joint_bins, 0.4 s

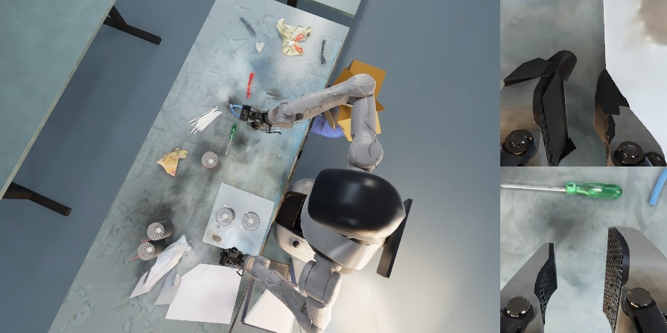R joints -6 -16 8 -118 -5 35 43, 493 -279 284, 67 12 -74, 17 -98 0, 26. L joints 111 -54 -80 -101 58 20 -10, 362 390 36, 81 14 -57, 8 -99 -13, 9. Camera 319 90 1424, 7 -14 -99, -92 -39 -1

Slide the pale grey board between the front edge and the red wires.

128 128 128 128 128 128 128 55 126 126 130 131 129 128 129 19
